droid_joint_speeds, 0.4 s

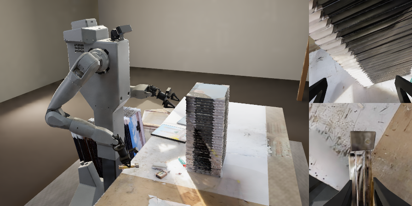R joints 37 -16 11 108 10 -45 17, 235 -169 80, 31 20 -93, 50 -87 -2, 27. L joints -30 16 -1 -133 -6 36 0, 443 258 419, 93 2 -38, -12 -93 -34, 90. Camera 984 -1643 1142, -33 88 -34, 94 35 0

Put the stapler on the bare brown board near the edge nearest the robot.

[0.01, 0.17, -0.31, -0.03, -0.06, -0.03, 0.03, 1.00, 0.00, 0.00, 0.00, 0.00, 0.00, 0.00, 0.00, 0.01]
